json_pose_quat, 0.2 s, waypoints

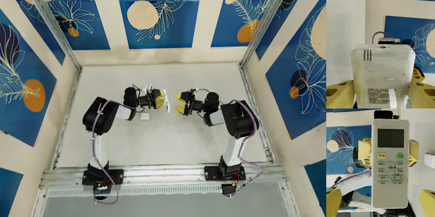R 342 -77 152, 24 97 -1, -4 0 -100, 83. L 384 -8 136, 19 -98 -4, 7 -2 100, 53. Camera -176 3 956, 51 -1 -86, -3 -100 -1
{"right": {"position": [0.342, -0.077, 0.152], "rotation": [0.700, -0.704, 0.098, -0.071], "gripper": 0.083}, "left": {"position": [0.384, -0.008, 0.136], "rotation": [0.692, 0.714, 0.092, 0.043], "gripper": 0.053}}

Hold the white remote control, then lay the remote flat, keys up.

{"right": {"position": [0.344, -0.075, 0.153], "rotation": [0.701, -0.703, 0.095, -0.076], "gripper": 0.084}, "left": {"position": [0.386, -0.009, 0.151], "rotation": [0.701, 0.706, 0.076, 0.060], "gripper": 0.013}}
